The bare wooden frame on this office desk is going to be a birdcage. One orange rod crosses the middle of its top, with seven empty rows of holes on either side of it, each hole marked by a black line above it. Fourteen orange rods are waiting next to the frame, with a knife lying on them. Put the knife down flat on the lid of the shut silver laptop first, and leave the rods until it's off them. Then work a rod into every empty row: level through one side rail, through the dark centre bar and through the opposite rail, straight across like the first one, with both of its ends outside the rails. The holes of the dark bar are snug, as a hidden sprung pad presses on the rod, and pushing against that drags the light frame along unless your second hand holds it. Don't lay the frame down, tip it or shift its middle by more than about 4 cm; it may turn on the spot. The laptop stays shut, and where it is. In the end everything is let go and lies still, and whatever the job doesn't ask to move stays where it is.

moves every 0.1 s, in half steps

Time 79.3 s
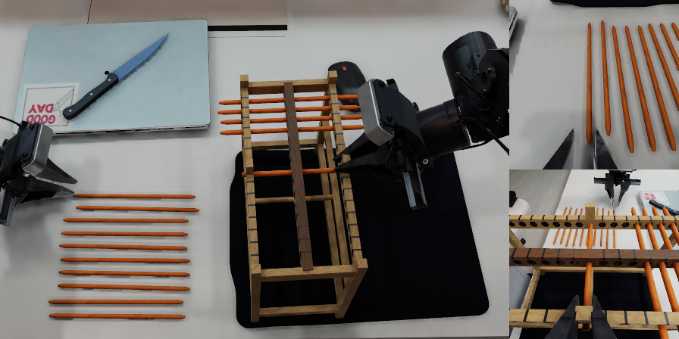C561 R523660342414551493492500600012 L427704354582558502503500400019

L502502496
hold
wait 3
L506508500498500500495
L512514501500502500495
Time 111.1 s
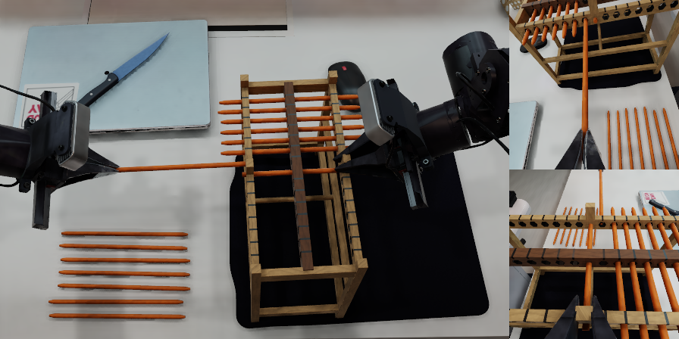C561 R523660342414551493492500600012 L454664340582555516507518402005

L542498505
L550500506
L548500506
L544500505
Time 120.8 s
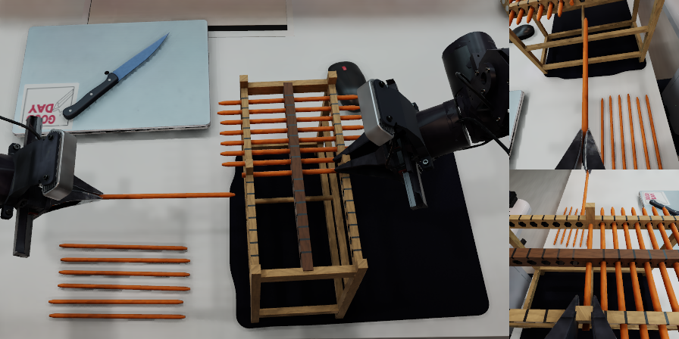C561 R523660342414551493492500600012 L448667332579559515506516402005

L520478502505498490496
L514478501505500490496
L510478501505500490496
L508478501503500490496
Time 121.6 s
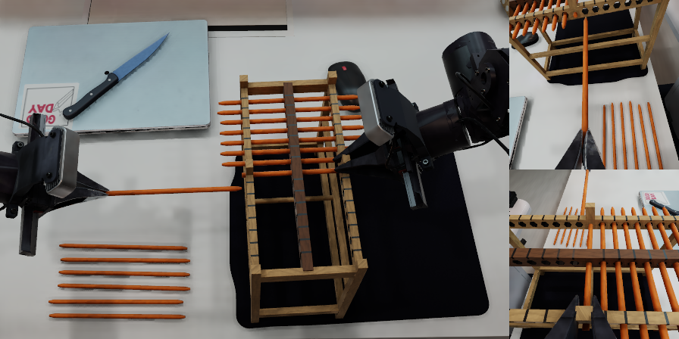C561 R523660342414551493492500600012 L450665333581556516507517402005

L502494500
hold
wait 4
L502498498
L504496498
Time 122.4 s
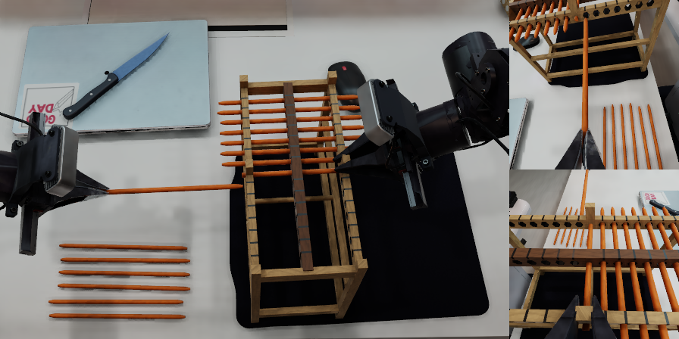C561 R523660342414551493492500600012 L450664332582556516507517402005

L504496498
L504500498
L504500500
L506502500
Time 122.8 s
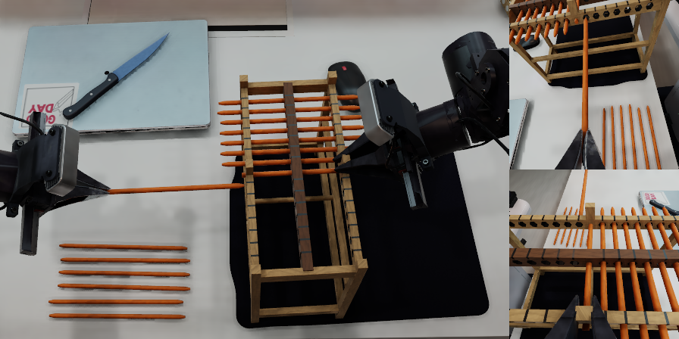C561 R523660342414551493492500600012 L451664332582556516508517402005

L506502500
L506502500
L504502500
L504502500
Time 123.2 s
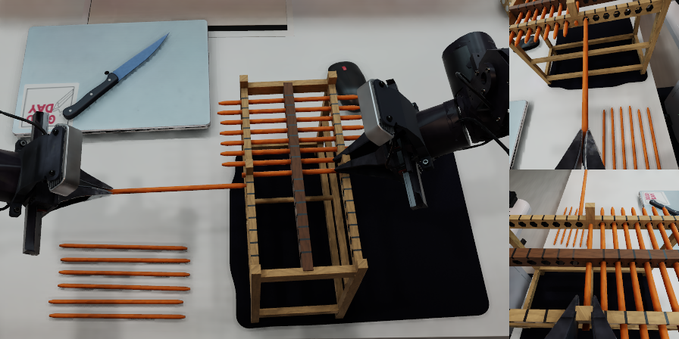C561 R523660342414551493492500600012 L452664332582555516508517402005

L506504500
L506504500
L504504502
hold
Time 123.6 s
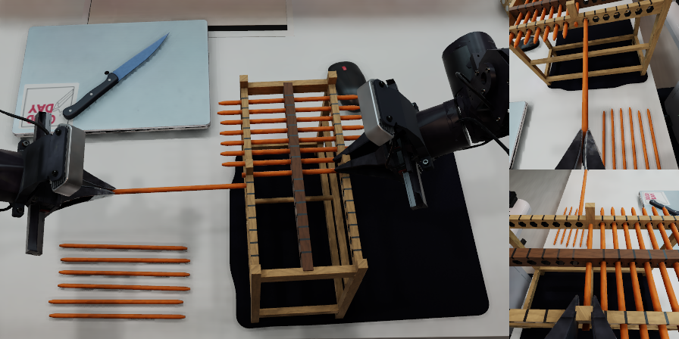C561 R523660342414551493492500600012 L453664332582555516508517402005

hold
hold
L514502501
L526502502
L540502503
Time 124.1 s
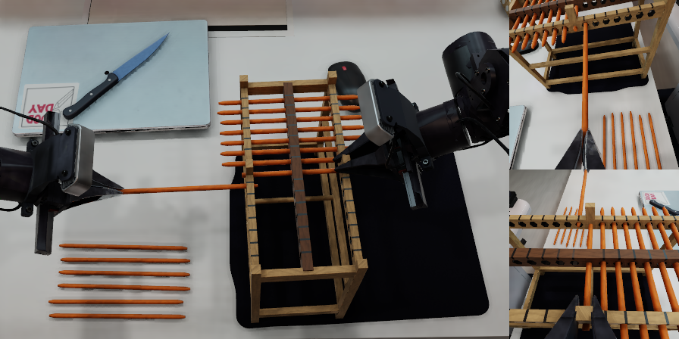C561 R523660342414551493492500600012 L456664332582555516507517402005

L548502504502498504496
L548502504
L542502505
L538504507
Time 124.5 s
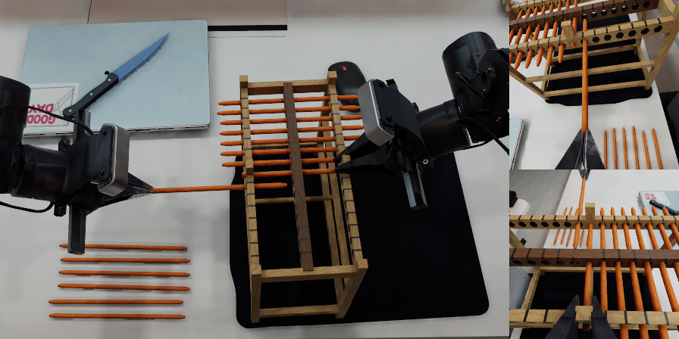C561 R523660342414551493492500600012 L465664333581556516507518402005

L538504507
L542504507
L546502506
L552502506
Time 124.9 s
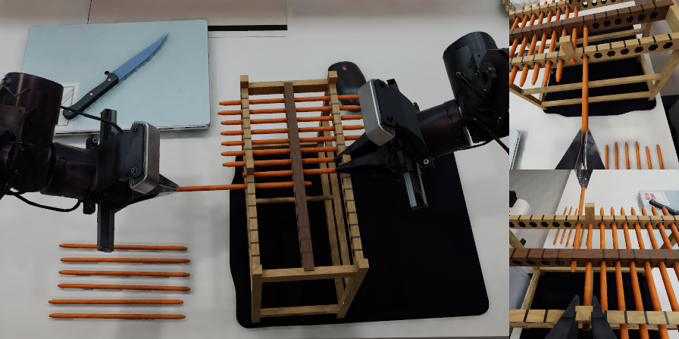C561 R523660342414551493492500600012 L473664333581556516508518402005

L556502506
L558502506
L558504506
L558504506
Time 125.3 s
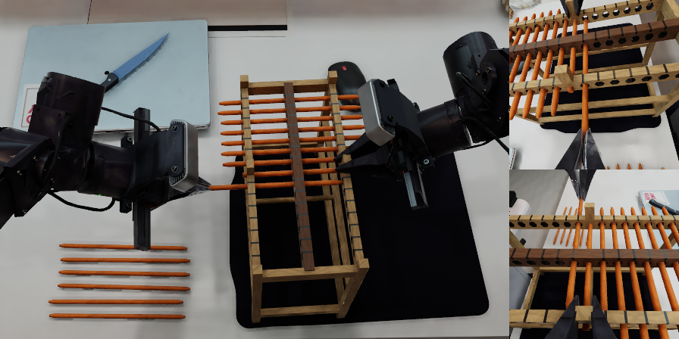C561 R523660342414551493492500600012 L483664334581557517508517402005

L558502508
L550500508
L538500507
L522500506
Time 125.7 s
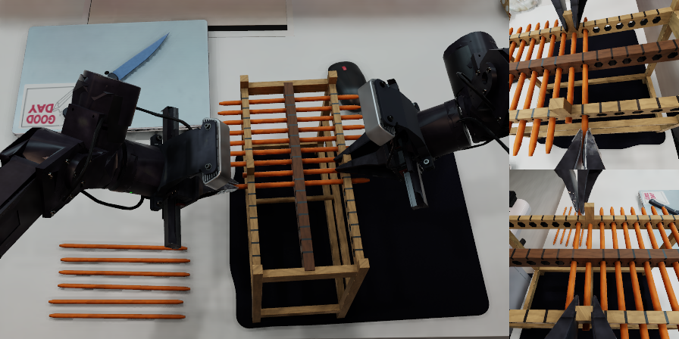C561 R523660342414551493492500600012 L491664335580557516508517402005

L512502505
L506500504
L506500504
L506500504
L506500504
L504500502
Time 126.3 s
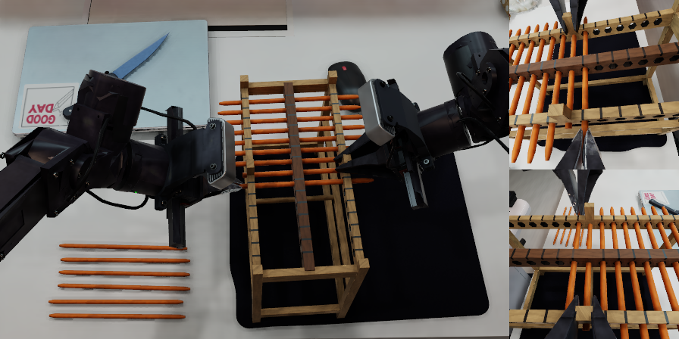C561 R523660342414551493492500600012 L491664335580557516508517402005

hold
hold
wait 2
L500500502500500500514
L500500502500500500507
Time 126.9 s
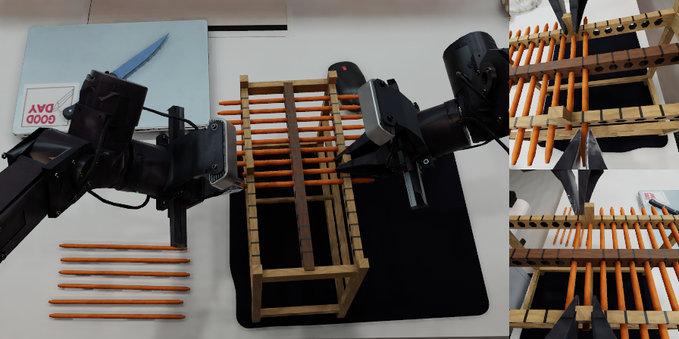C561 R523660342414551493492500600012 L492664335580557516507518402010

hold
hold
hold
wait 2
L484500499
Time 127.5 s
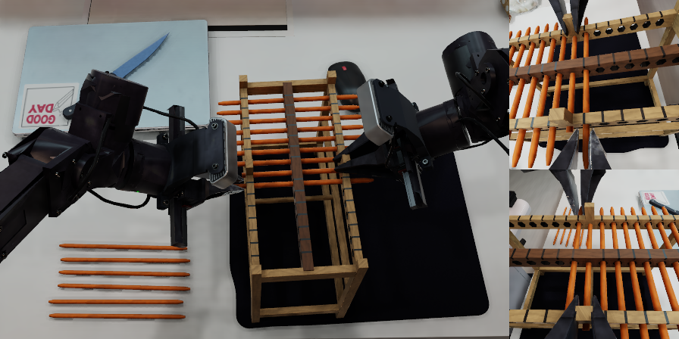C561 R523660342414551493492500600012 L492664335580557517508518402012

L474500498
L448506494
L429510490
L405530489494504500500
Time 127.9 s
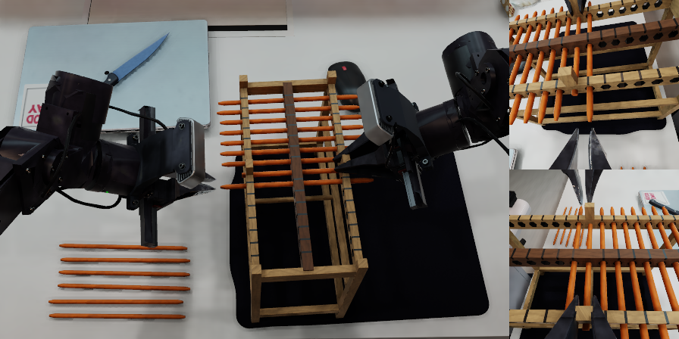C561 R523660342414551493492500600012 L481665336580557517509518402012

L395544486488508499500
L391558484484510499507
L393566484482510499507
L395564484484510497505
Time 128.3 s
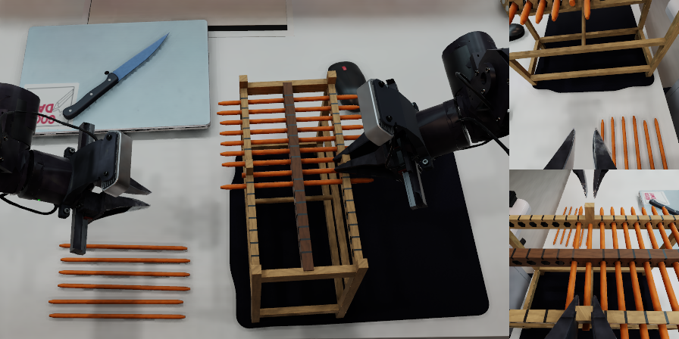C561 R523660342414551493492500600012 L459676335580559510507508401018

L397562484484512497500
L399566484484510497500
L401568482486510497500
L407570485492508497500
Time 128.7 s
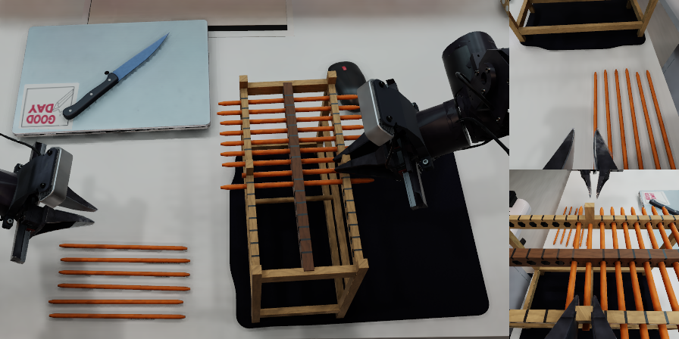C561 R523660342414551493492500600012 L438690335581558503503500400019

L415570483496506500500
L435564487
L453556488
L475540488
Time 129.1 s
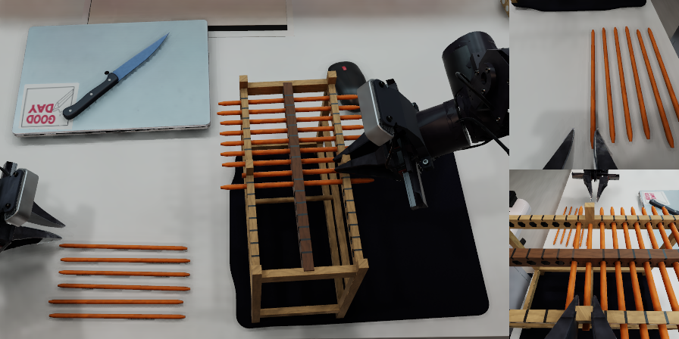C561 R523660342414551493492500600012 L426701334581558502502501400019

L491528489
L499512490
L503506490
L505502490494502498500
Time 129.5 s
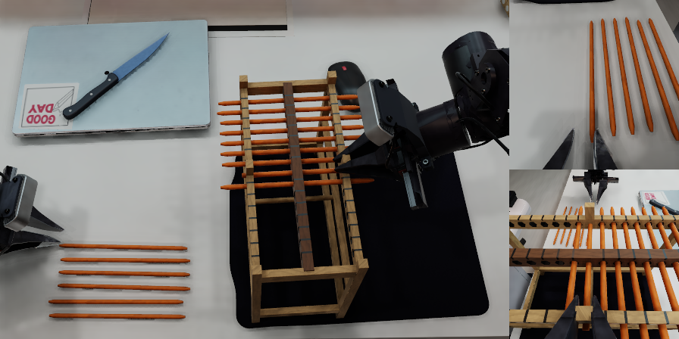C561 R523660342414551493492500600012 L425704334581559502501501400019

L503502490494502498500
L503500488494502498500
L505498488494500498500
L505500490
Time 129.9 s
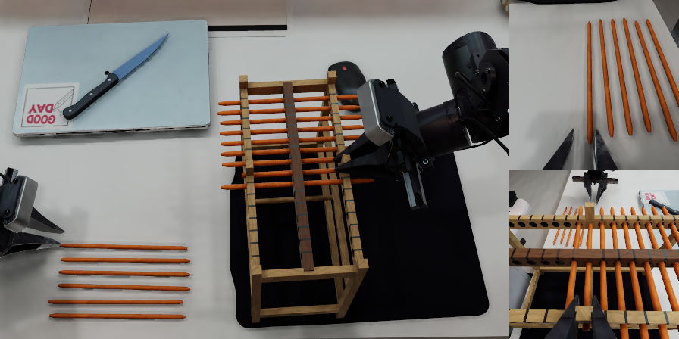C561 R523660342414551493492500600012 L425704333582558501501500400019

L502498494
hold
hold
hold
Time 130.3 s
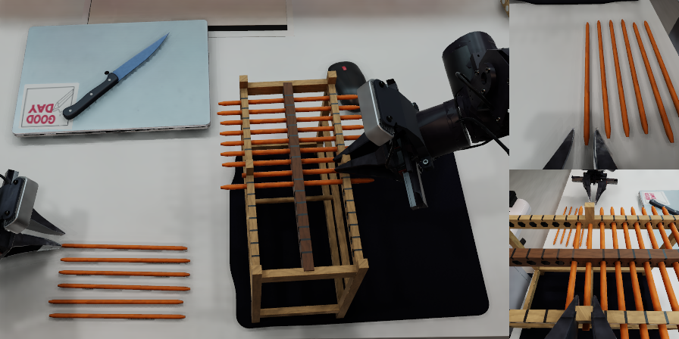C561 R523660342414551493492500600012 L425704333582558500501499400019

hold
L506506500500500500495
L512514501500500500495
L514526503
L516532505
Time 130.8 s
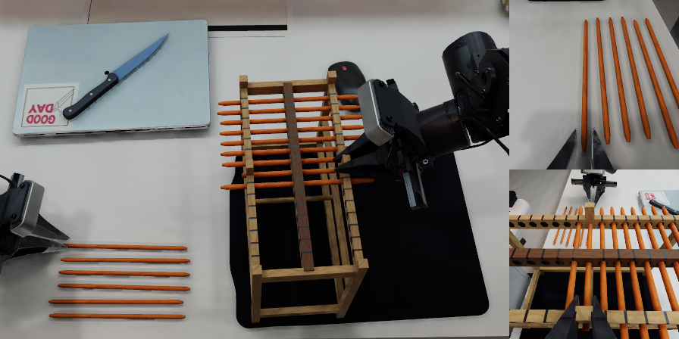C561 R523660342414551493492500600012 L427707332581558500500499400014

L512530505
L508526505
L502516504
L500516502
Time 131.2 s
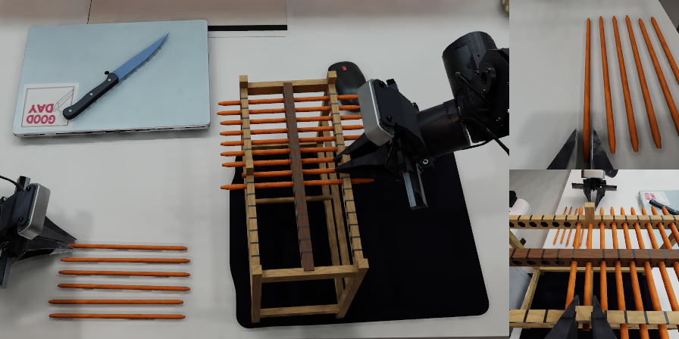C561 R523660342414551493492500600012 L429709333583556501502499400014

L498516500500502504486
L498516500500502504486
L496516498
L496516498
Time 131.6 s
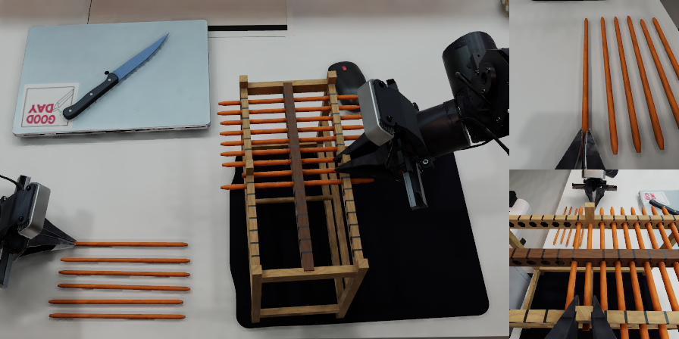C561 R523660342414551493492500600012 L429709333583556502502500400005

L496516498
L496500498500502506496
L496486498500502506496
L496446494504502504496
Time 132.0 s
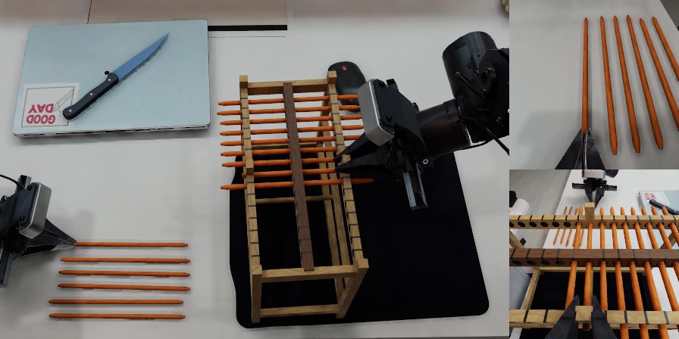C561 R523660342414551493492500600012 L429708333582558500501499400005

L499404492508498503496
L511366489516494495496
L517350483521492492496
L526350480521490490496
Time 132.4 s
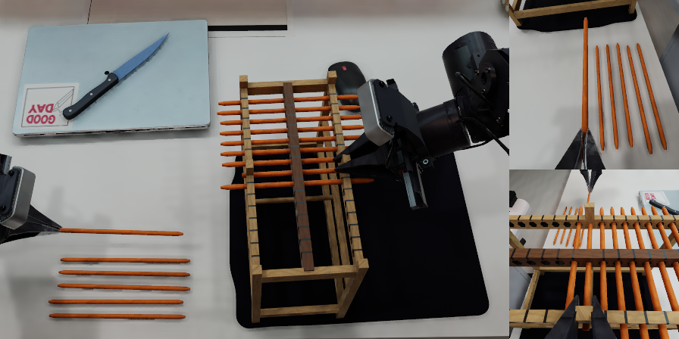C561 R523660342414551493492500600012 L429687330579561507501509400005

L534350479521490488496
L545376483515490487496
L553398486509492487496
L563438495503496488496
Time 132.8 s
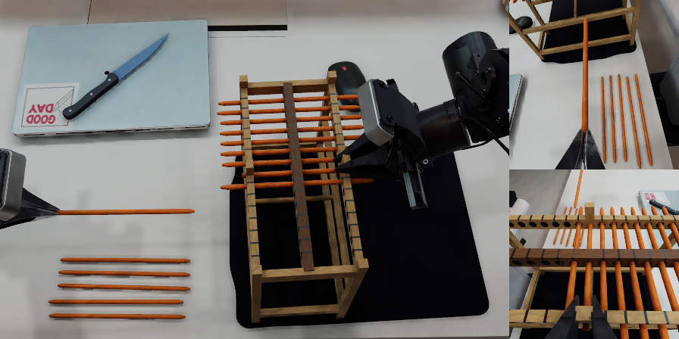C561 R523660342414551493492500600012 L436668327579559515505518402005

L564462501501496490496
L564480507501496490496
L563480509503496490496
L548480508503496490496
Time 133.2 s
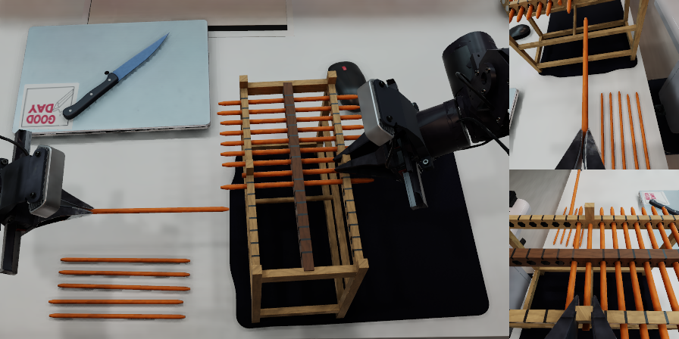C561 R523660342414551493492500600012 L447667327579559514506517402005

L534480507503498490496
L522480506503498490496
L518480503503500490496
L512480501505500490496
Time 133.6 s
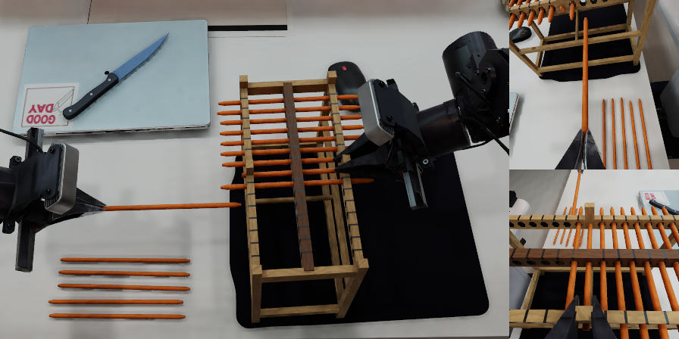C561 R523660342414551493492500600012 L450667328579559515507516402005

L510480499505500490496
L508480501505500490496
L508478501503500492496
L508478501503500492496
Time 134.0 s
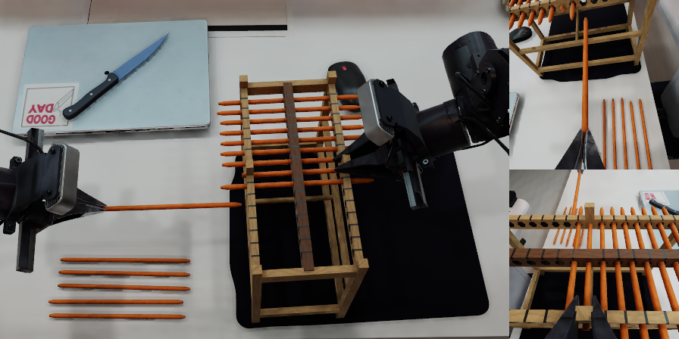C561 R523660342414551493492500600012 L450667328579559516507517402005

L508480499503500490496
L508482499503502492496
L504488500
L502494500
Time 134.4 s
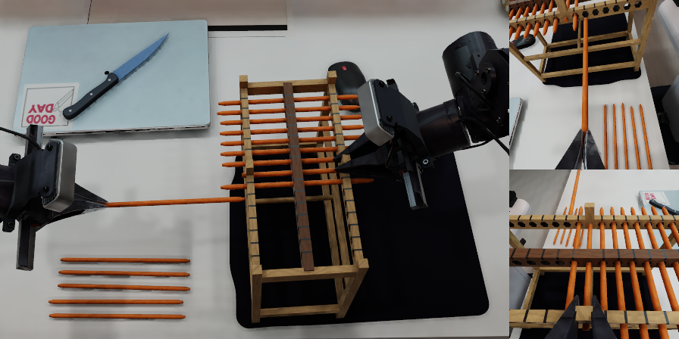C561 R523660342414551493492500600012 L451665328581556516508517402005

hold
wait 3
L502500500
L504500500
L504500500
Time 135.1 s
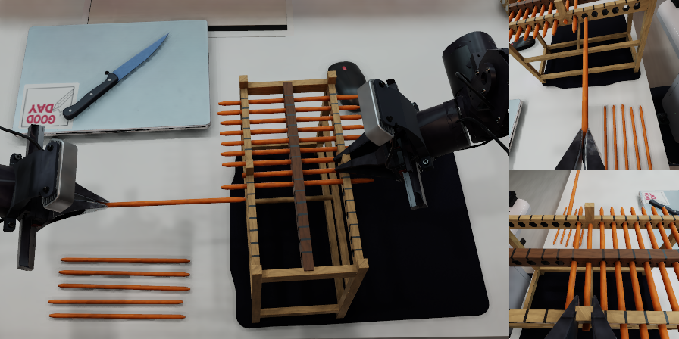C561 R523660342414551493492500600012 L451664328582556516507517402005

L504500500
L504502500
L506502500
L504500500
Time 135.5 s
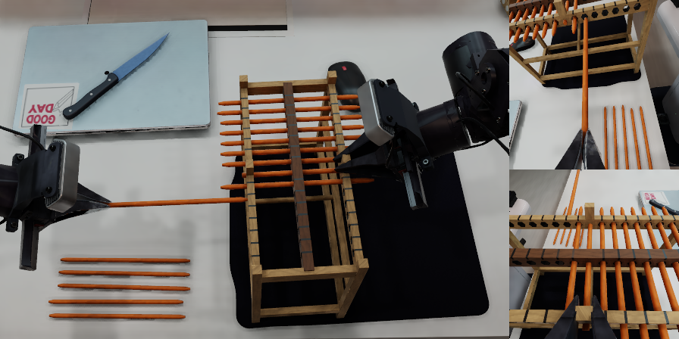C561 R523660342414551493492500600012 L452664328582555516507518402005

L506500500
L504500500
L504500500
L504500500
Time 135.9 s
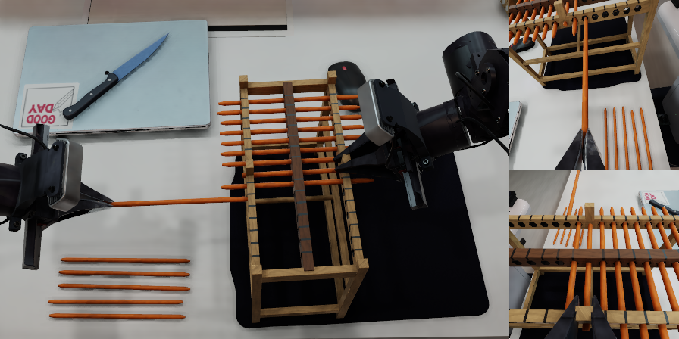C561 R523660342414551493492500600012 L453664328582555516507518402005

L504502500
hold
hold
hold
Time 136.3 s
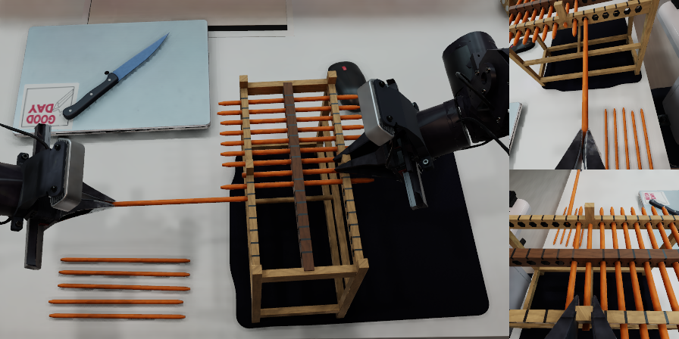C561 R523660342414551493492500600012 L453664328582555516507518402005

hold
hold
hold
hold
L512500499
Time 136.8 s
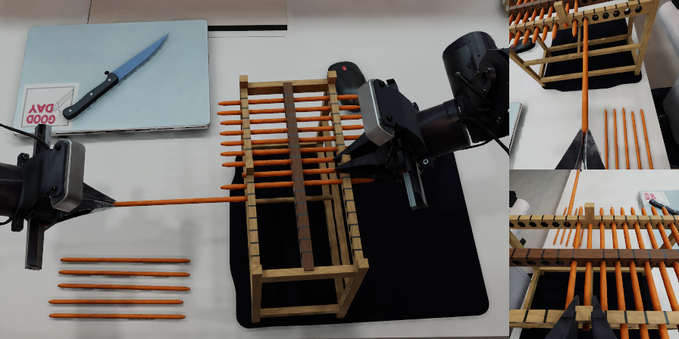C561 R523660342414551493492500600012 L453664328582555516507518402005

L526498500500498502496
L542498501
L548498502500496502496
L548500504
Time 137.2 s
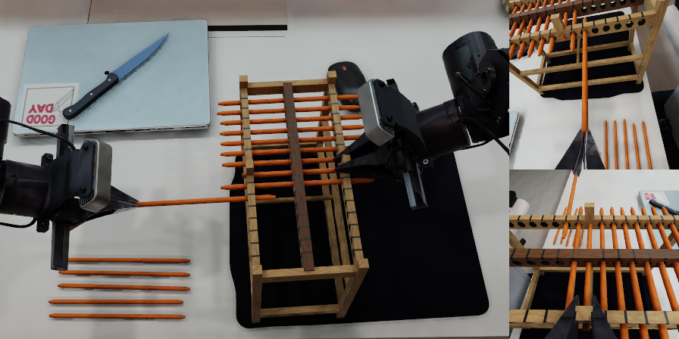C561 R523660342414551493492500600012 L461664328581556517508518402005

L542500505
L540500505
L538500505
L542500505
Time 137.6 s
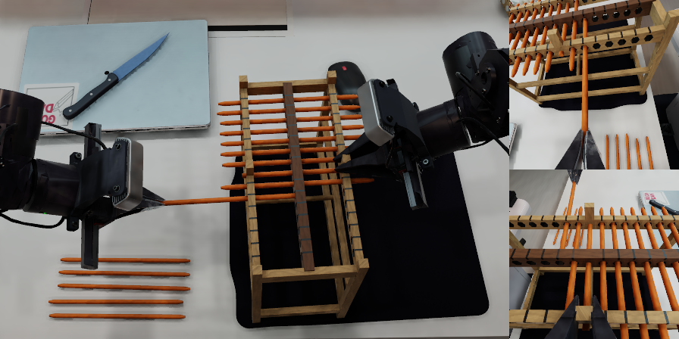C561 R523660342414551493492500600012 L469664329581556517509518402005

L548500506
L554500506
L556500506
L558502506
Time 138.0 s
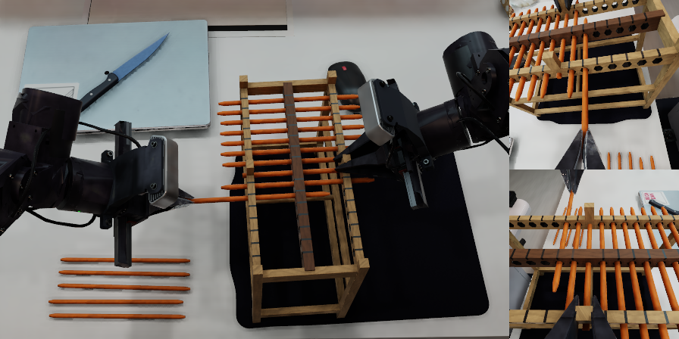C561 R523660342414551493492500600012 L478664329580557518509518402005

L560502507
L560500507
L560498507
L550498506
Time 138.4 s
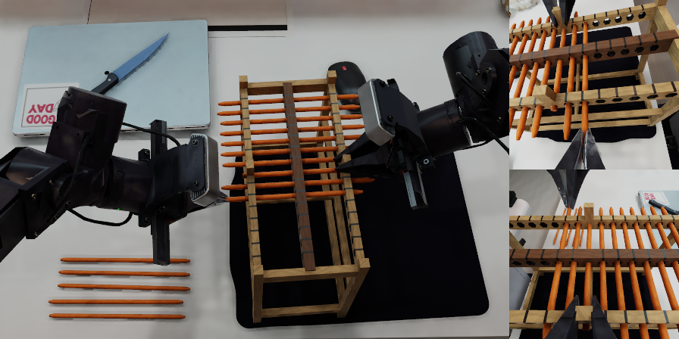C561 R523660342414551493492500600012 L488664330580557518509518402005

L538498505
L522498504
L512500503
L508500503
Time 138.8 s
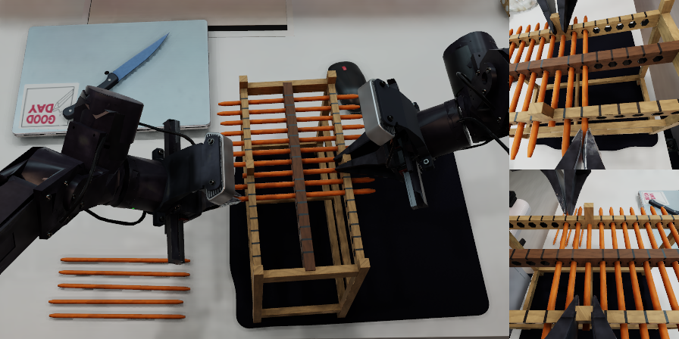C561 R523660342414551493492500600012 L491664330580557518509517402005

L506498502
L506498504
L506500502
L506500502
L504498502
hold
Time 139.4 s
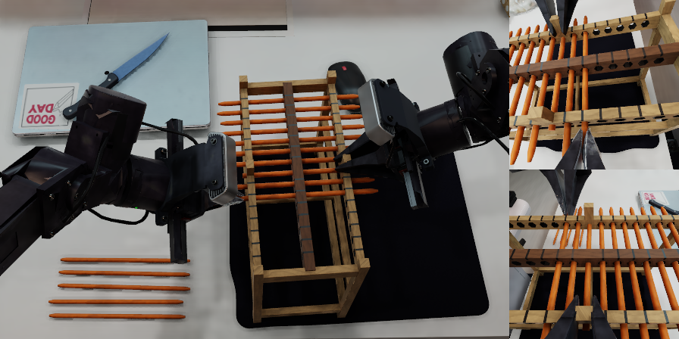C561 R523660342414551493492500600012 L492664331580557517509518402005

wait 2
L500500502500500500514
L500500502500500500507
hold
L498496500
